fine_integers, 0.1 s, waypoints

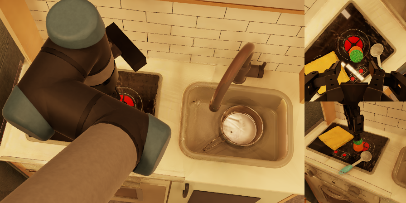R 382 -10 146, 2 -6 -100, -70 -71 3, 56. Camera 75 -137 909, 38 4 -92, 12 -99 0
38179,-1037,14580,28659,-11751,619,5581

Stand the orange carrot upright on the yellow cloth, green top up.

38495,-2007,13580,31317,464,76,5596
